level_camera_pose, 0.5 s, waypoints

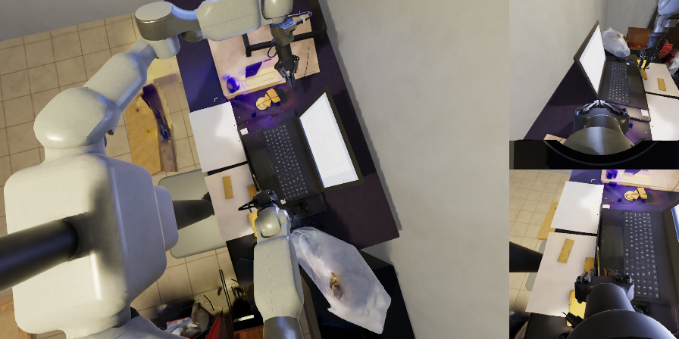R 27 923 27, -10 94 33, 91 -5 41, 30. L 148 798 428, 31 76 -57, -88 0 -48, 5. Camera 989, 0 99 13, 100 0 0
R507731257490594533591495541030 L537699357531576443412500452005

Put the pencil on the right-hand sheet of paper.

R506737258490594533591495542031
